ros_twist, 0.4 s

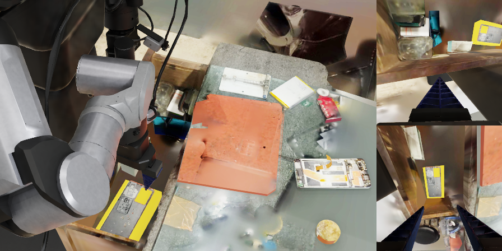R 141 -139 26, -1 -1 -100, 99 -12 -1, 80. L 0 178 -28, 13 -26 -96, -4 -97 26, 0. Camera 412 -604 869, -18 59 -78, 96 29 0

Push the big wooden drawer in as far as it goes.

right_twist: {linear: {x: 0.052, y: -0.034, z: 0.067}, angular: {x: 0.00, y: 0.00, z: 0.00}}
right_gripper: {position: 0.080}
left_twist: {linear: {x: 0.047, y: 0.000, z: -0.016}, angular: {x: 0.00, y: 0.00, z: 0.00}}
left_gripper: {position: 0.000}
